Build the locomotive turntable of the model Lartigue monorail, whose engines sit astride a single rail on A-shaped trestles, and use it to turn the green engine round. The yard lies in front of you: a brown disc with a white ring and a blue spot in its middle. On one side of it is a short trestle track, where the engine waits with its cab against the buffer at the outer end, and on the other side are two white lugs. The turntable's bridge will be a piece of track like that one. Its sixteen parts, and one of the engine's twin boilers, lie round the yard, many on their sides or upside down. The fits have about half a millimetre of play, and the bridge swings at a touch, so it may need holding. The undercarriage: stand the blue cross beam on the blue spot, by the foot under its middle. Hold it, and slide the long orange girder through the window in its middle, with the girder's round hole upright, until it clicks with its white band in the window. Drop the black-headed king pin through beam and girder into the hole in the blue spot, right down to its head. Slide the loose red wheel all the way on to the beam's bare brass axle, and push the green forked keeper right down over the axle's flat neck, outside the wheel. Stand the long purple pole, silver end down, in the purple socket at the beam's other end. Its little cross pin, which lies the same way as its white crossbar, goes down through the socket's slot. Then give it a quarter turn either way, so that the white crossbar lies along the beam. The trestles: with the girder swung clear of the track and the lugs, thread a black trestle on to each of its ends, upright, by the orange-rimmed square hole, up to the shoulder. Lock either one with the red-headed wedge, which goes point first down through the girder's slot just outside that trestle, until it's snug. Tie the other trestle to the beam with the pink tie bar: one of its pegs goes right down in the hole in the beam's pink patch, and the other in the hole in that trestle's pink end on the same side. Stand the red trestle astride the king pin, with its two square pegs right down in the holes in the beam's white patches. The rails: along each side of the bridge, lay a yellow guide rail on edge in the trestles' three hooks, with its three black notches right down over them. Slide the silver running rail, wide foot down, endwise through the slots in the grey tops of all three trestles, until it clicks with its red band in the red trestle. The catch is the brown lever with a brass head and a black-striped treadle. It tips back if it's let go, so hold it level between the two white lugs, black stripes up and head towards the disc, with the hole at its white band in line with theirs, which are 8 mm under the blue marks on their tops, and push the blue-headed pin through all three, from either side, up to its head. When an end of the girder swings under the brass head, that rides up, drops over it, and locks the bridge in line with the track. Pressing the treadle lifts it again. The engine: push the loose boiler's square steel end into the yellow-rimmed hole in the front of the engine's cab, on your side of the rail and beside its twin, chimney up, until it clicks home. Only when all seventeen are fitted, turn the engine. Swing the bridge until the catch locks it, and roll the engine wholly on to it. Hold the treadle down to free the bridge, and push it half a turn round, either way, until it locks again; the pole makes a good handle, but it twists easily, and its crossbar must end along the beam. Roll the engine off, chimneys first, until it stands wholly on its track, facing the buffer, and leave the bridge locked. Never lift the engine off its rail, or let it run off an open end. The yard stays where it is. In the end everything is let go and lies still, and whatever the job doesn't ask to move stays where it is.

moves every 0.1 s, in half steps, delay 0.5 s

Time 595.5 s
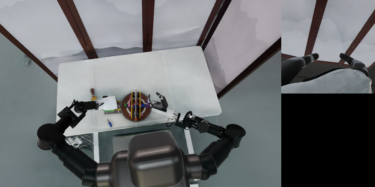C569 R517743341477478595407535485038e615730278 L453777330503600492600497508025e397696273

L486454512492466489514
L484456514492466489514
L484460514492468487520
L483462517494468489516
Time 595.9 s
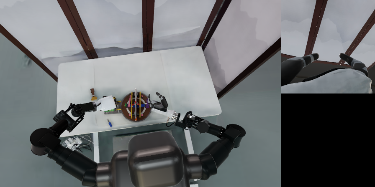C569 R517743341477478595407535485038e615730278 L453769328511599489597492524025e394692267

L483466519492466489520
L482468521492466489516
L480476523492468489520
L482478523494468487515
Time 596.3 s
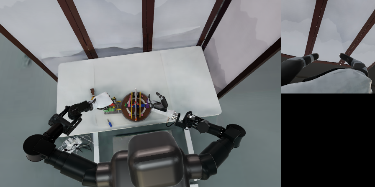C569 R517743341477478595407535485038e615730278 L450760330523597487587486548039e392689260

L480484525492468489520
L480488525492468489516
L479490529492468489510
L479496527492468489505
